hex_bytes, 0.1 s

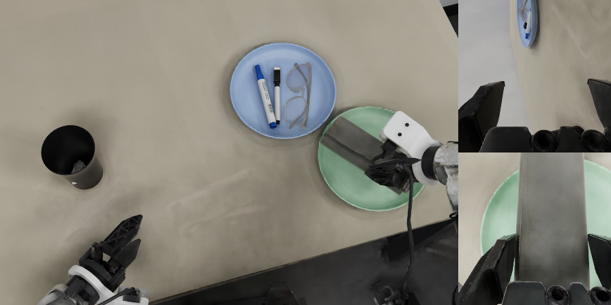R 248 876 310, -48 80 36, 60 0 80, 59. L -139 846 183, 54 33 78, -18 94 -28, 70. Camera 942, 0 94 35, 100 0 0

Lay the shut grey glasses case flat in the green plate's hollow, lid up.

7CA82B80D7DD7FB81CC8C80080080080080080030B
